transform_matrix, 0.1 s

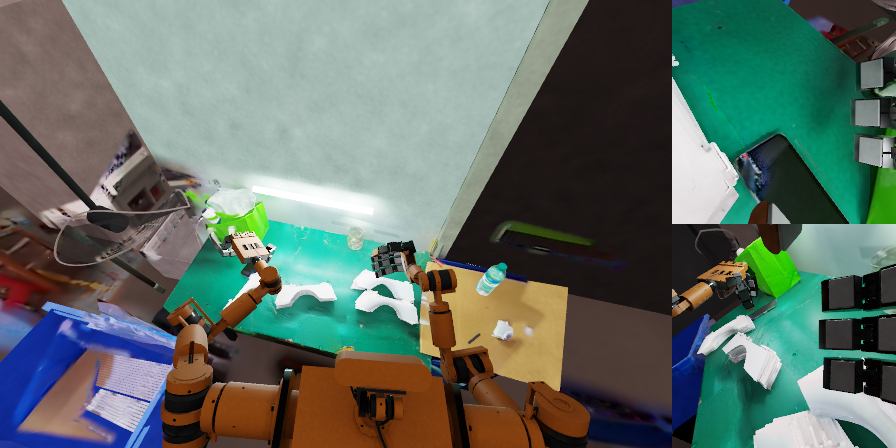R 606 -54 218, -16 99 -3, 9 5 100, 49, tips -132 -51 134, -148 -106 132, -126 -135 130, -103 -161 117. L 620 516 70, -34 16 -93, 8 99 13, 86, tips -131 50 137, -179 147 124, -153 175 124, -127 200 112. Camera -74 73 1258, 63 4 -78, 8 -100 1
right matrix: -0.983 0.089 -0.160 0.606 -0.156 0.045 0.987 -0.054 0.095 0.995 -0.030 0.218; gripper: 0.049; thumb: -0.132 -0.051 0.134; index: -0.148 -0.106 0.132; middle: -0.126 -0.135 0.130; ring: -0.103 -0.161 0.117
left matrix: -0.936 0.083 -0.341 0.620 0.031 0.987 0.155 0.516 0.349 0.135 -0.927 0.070; gripper: 0.086; thumb: -0.131 0.050 0.137; index: -0.179 0.147 0.124; middle: -0.153 0.175 0.124; ring: -0.127 0.200 0.112

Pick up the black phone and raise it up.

right index: -0.147 -0.106 0.132; ring: -0.103 -0.161 0.118
left matrix: -0.933 0.100 -0.345 0.616 0.045 0.986 0.163 0.513 0.356 0.137 -0.924 0.042; gripper: 0.084; thumb: -0.131 0.049 0.137; index: -0.178 0.146 0.125; middle: -0.152 0.174 0.125; ring: -0.125 0.199 0.113
